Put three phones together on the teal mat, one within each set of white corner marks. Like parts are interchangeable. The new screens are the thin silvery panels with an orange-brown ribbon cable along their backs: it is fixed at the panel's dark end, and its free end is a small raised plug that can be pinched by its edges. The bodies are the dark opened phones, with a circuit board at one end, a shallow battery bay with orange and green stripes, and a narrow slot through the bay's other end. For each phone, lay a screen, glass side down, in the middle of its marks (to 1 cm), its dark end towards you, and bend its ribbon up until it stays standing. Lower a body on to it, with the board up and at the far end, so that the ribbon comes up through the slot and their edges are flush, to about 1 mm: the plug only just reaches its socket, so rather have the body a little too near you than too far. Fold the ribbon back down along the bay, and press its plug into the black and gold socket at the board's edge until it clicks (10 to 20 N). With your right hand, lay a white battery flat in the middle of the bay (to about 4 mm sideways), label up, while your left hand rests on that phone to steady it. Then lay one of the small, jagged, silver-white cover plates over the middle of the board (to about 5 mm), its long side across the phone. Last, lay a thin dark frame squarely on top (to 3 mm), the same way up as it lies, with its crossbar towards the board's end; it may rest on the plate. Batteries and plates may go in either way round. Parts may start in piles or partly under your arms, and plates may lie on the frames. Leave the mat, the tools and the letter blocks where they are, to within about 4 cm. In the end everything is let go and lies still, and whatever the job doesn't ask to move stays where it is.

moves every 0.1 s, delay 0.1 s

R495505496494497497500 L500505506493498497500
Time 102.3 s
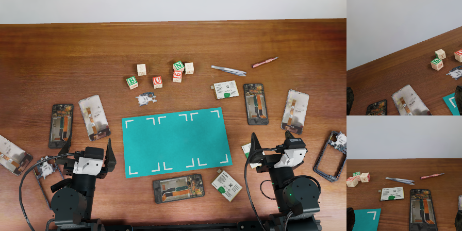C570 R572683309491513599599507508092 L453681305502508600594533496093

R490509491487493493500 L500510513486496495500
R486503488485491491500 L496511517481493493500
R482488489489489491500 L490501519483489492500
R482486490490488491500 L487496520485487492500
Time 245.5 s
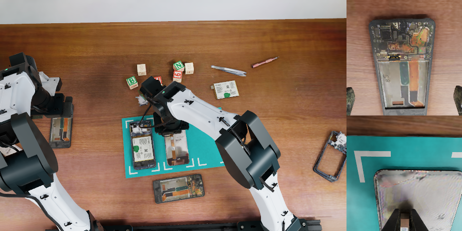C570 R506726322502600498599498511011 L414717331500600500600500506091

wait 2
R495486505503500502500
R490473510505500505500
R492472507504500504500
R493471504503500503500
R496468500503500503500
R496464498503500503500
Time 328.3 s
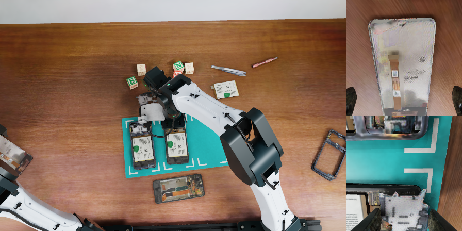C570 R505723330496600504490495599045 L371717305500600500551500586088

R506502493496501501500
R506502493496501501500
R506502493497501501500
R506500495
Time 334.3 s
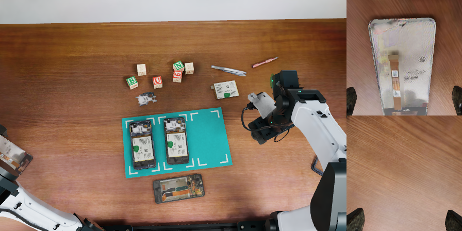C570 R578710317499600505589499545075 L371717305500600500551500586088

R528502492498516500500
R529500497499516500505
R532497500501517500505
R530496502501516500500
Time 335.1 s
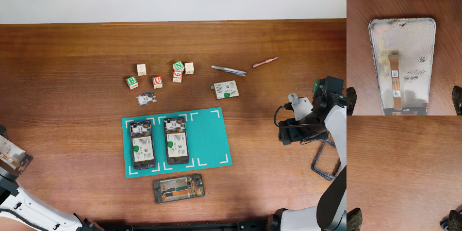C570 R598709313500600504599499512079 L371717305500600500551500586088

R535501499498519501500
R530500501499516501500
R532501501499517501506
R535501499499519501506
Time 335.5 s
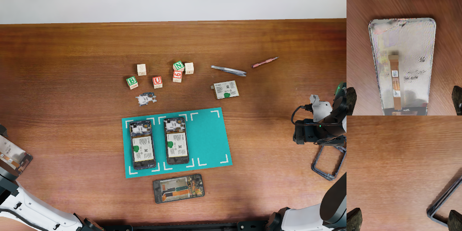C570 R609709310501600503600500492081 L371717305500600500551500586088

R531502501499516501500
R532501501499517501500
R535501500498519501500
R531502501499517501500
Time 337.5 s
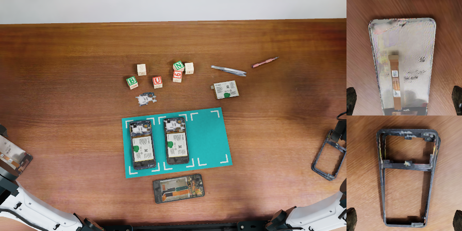C570 R637711305501600502584500446089 L371717305500600500551500586088

R504509503
R504509503
R504507503
R504503503
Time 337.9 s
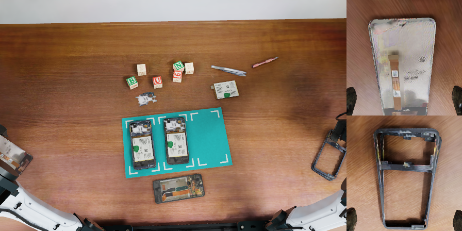C570 R637713305500600500583500445089 L371717305500600500551500586088

R504500503
R502499502
R501500501
hold
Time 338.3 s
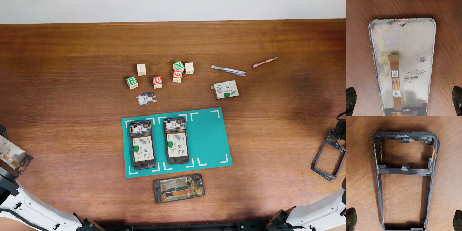C570 R638713306501600500583500444089 L371717305500600500551500586088

hold
R500507502
R500514504500498500500
R498520504
R495522502499497501500
R492519498498497502500
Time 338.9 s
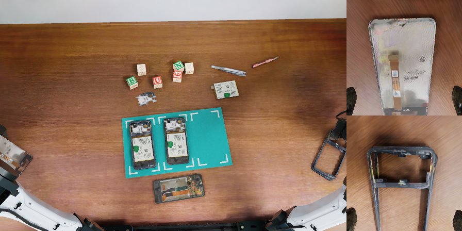C570 R640715308503600502583499444089 L371717305500600500551500586088

R489518494497497503500
R490518493497497503500
R490518493497497503500
R490517493497497503500
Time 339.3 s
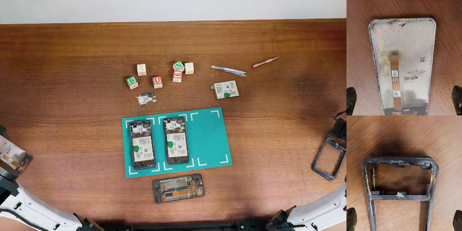C570 R641719309504600504583499444089 L371717305500600500551500586088

R489517493497497503500
R489517493497497503500
R489516492497497503500
R489513492497497503500
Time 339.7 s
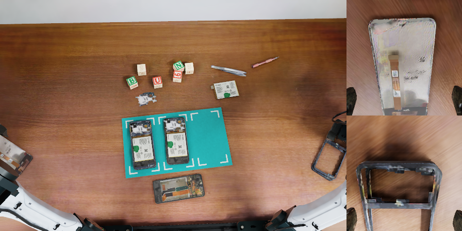C570 R641722310504600504583499444089 L371717305500600500551500586088

R488511493497497503500
R488509493497497503500
R488509493497497503500
R489509493497497503500
R489509492497497503500
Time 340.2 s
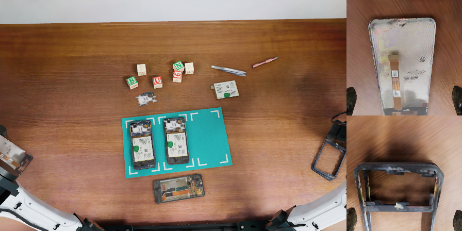C570 R641723309504600503583499445089 L371717305500600500551500586088

R491507494497498503500
R494503497
R496501499
R497500500
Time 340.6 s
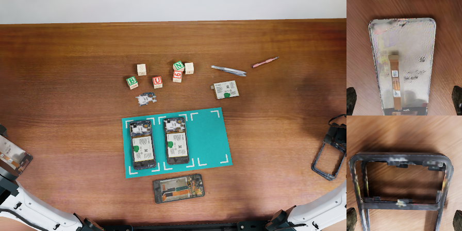C570 R640725308502600501584499446089 L371717305500600500551500586088

R497500500
hold
hold
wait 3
R500500500500500500477
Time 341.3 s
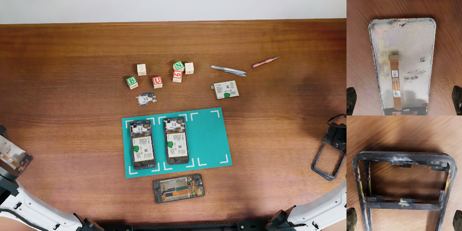C570 R639725308502600501584499446089 L371717305500600500551500586088

R500500500500500500477
R500500500500500500488
R500500500500500500493
R500500500500500500493
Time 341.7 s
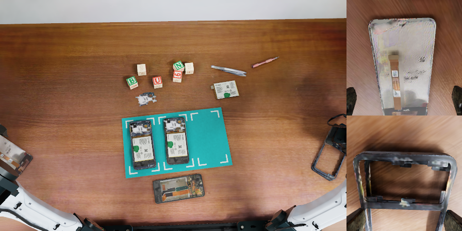C570 R639725308502600501584499446073 L371717305500600500551500586088

R500500500500500500493
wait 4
R507484506503500497490
R514468511507501493490
R502462511506499495504
R490456510504498496500
R487460510504497496490
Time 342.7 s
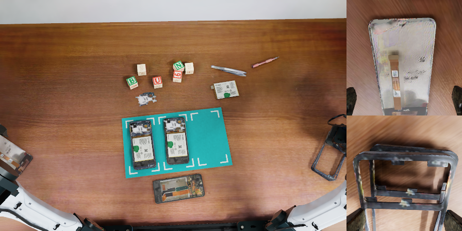C570 R637722307500600499585500447073 L371717305500600500551500586088

R481471512505497496490
R475481510504497497504
R465488506502497498500
R473491503502499499490
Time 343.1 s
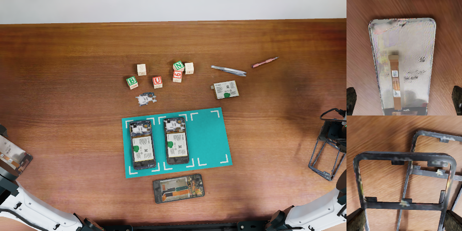C570 R628717309500600499588500453073 L371717305500600500551500586088

R473491502503499498490
R470490503503499498504
R461489504503497498500
R475489505504499498490
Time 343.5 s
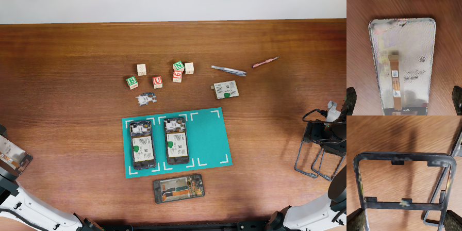C570 R615717308498600497591500459073 L371717305500600500551500586088

R476489505504500498490
R472490506504500498504
R464490508504498498500
R462490508504498498490
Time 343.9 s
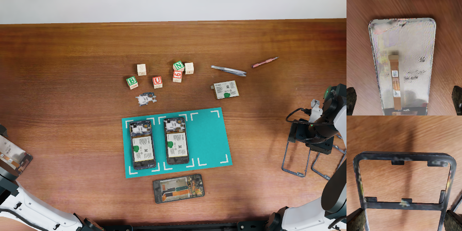C570 R604716309499600497593500464073 L371717305500600500551500586088

R462490508505498499490
R463490507504499499504
R462490508505499499500
R461491508505499499490
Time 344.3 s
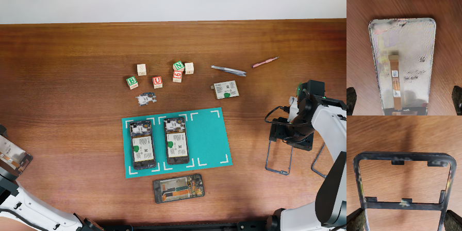C570 R592716310499600497596500471073 L371717305500600500551500586088

R461491507504499499490
R462492510504500500504
R462492513504500500500
R461492516504500500490
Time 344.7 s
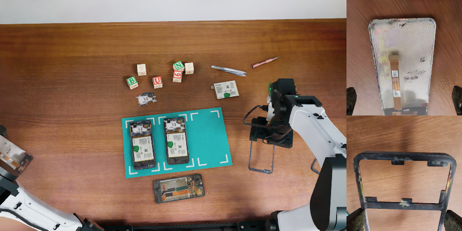C570 R576716311500600497598500479073 L371717305500600500551500586088

R473492516504501500490
R473492515505501500504
R468491514505500500500
R460490514505498501490
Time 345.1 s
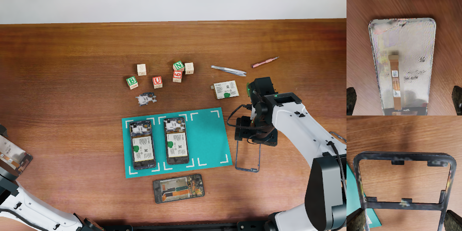C570 R567716312500600497598499483073 L371717305500600500551500586088

R458490515504498501490
R458491515504499501504
R457491514504499501500
R457491513504499501490
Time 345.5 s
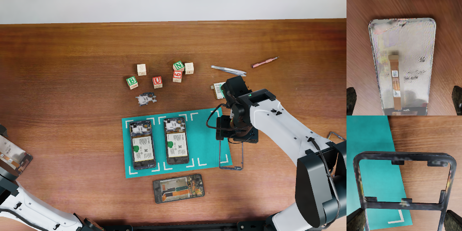C570 R551715314500600498600499491073 L371717305500600500551500586088

R456491514504499502490
R457491515504499502504
R456491514504498502500
R455491514504498502490
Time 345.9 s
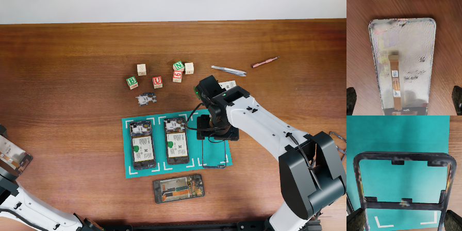C570 R537715315500600498600499498073 L371717305500600500551500586088

R455491513504498502490
R456492513504498502504
R460492513504498502500
R464492513503499502490
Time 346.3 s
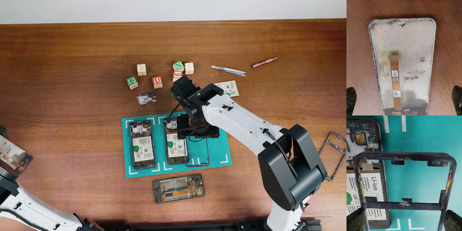C570 R525715316500600498600500504073 L371717305500600500551500586088

R470492512503500502490
R479492511504501502504
R484496510504501502500
R486498510503501502490
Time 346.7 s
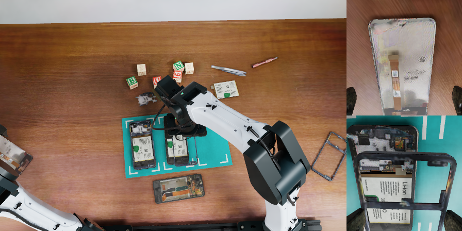C570 R515715317500600498600500507073 L371717305500600500551500586088

R487501510503501502490
R487500510503501502504
R487499510503501502500
R486498511504501503490
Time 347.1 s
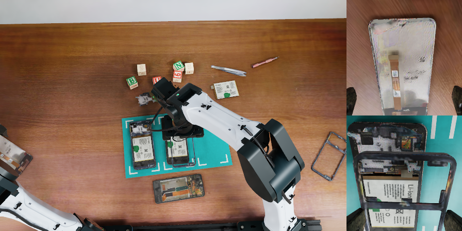C570 R514717316502600497600499508073 L371717305500600500551500586088

R486498511504501503490
R487498511504501503504
R488496511504501503500
R490494511504501503490
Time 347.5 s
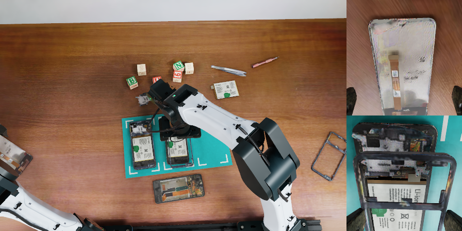C570 R512719316502600497600498509073 L371717305500600500551500586088

R490492512505502503490
R491492512505502503504
R491493512504502503500
R492493512504501503490
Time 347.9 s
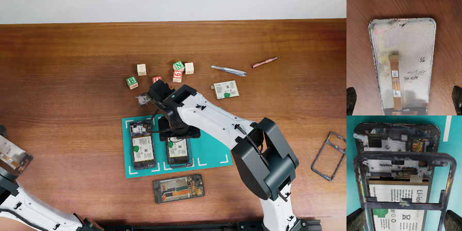C570 R511719316502600497600499509073 L371717305500600500551500586088

R494494509504501503490
R498497505502501501504
R500498502
R500498501500501500490
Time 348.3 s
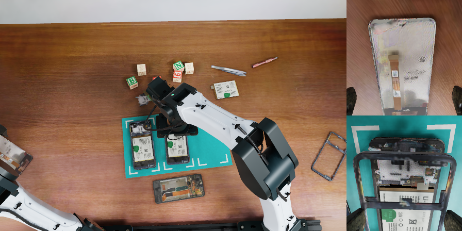C570 R509718319499600500600501508073 L371717305500600500551500586088

hold
R501499500500500500504
hold
R501500499500500500490
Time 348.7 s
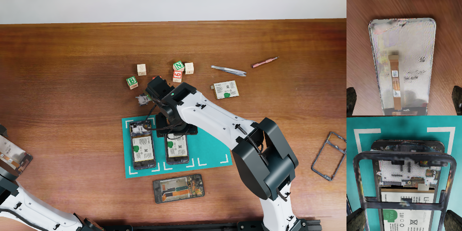C570 R509718319499600501600501508073 L371717305500600500551500586088

R502504501
R502507503500500500504
R503510504
R503512504500500500490
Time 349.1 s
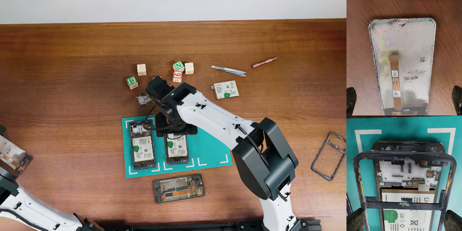C570 R509718320498600501600502508073 L371717305500600500551500586088

R504512502
R505513500499500499504
R506515499
R507517498498500498490
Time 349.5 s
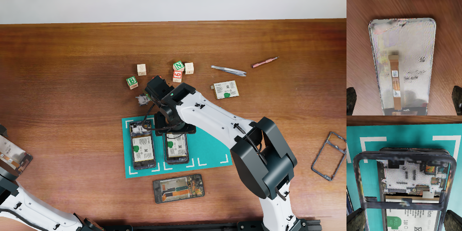C570 R508719321497600503600503508073 L371717305500600500551500586088

R509517497497500497490
R509514496497500497504
R509512497498500498500
R508510497498500498490
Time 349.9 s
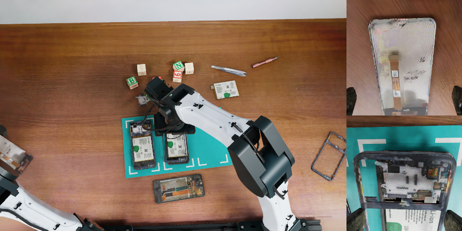C570 R507721321497600502600503508073 L371717305500600500551500586088

R508510497
R509509497498500498504
R508508498
R505506499499500499490
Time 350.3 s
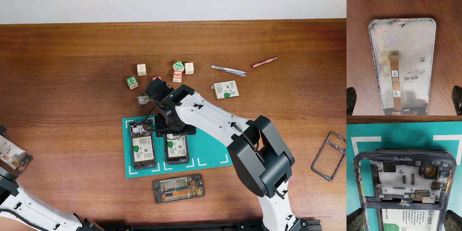C570 R508722320498600502600502508073 L371717305500600500551500586088

R502503500
R501501500500500500504
hold
R500500500500500500490
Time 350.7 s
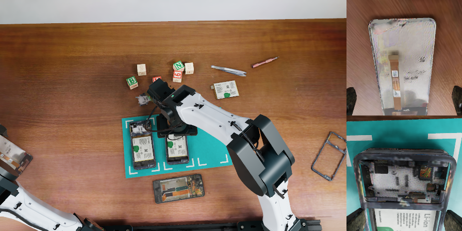C570 R510723320499600501600501507073 L371717305500600500551500586088

hold
R500500500500500500519 L503514498499500499500
R500500500500500500519 L505529495498499498500
R500500500500500500512 L507529494498499497500
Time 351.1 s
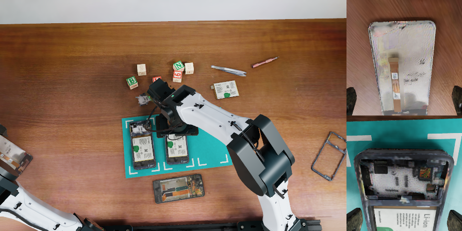C570 R510723320499600501600501507084 L371718306499600501551500586088

R495486504503500503500 L505525496498499497500
R490473509505500505500 L499518500500499499500
R487467511506499506500 L496514502
R500464515505506505500 L500515499
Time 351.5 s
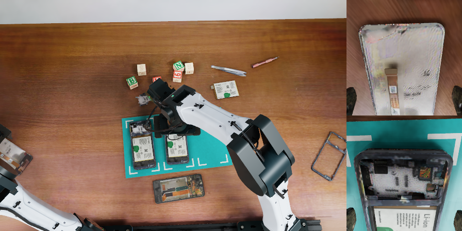C570 R510723320499600501600501507090 L371724305499600501551500586088

R514464518503513503500 L501516498
R527471520502520502500 L501512497
R531477522502524502500 L502510496
R528476525503526503500 L503509496
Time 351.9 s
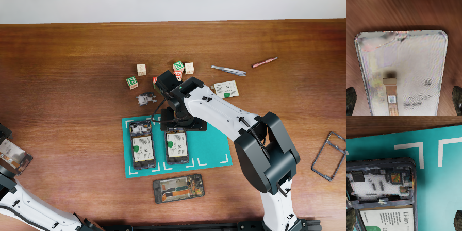C570 R516720324500600499600500495090 L370726306499600501551500586088

R525475527504526504500 L502508496
R525481527504527503500 L503508496
R525486526503527502500 L503508496
R526484525503527502500 L502507497
